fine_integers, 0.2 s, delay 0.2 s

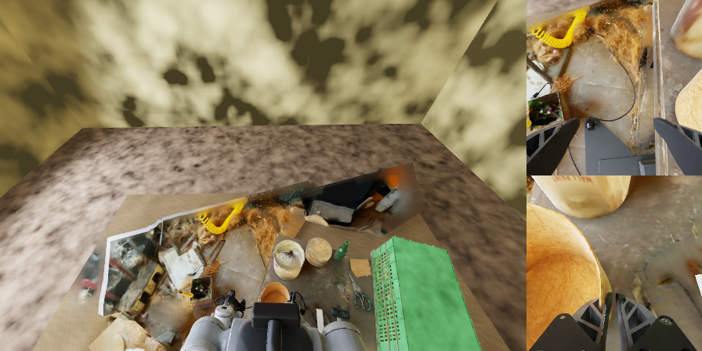R 233 -112 97, 38 -10 -92, -22 -98 1, 7. L 246 202 166, 54 -9 -83, -16 -99 0, 82. Camera -43 20 1444, 70 3 -71, 3 -100 -1
23346,-11232,9666,30054,-3308,6137,671,24599,20199,16567,29559,-2452,8868,8240

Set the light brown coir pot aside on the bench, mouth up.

22154,-17019,14154,29734,-4833,6171,24,24599,20199,16567,29559,-2452,8868,8240
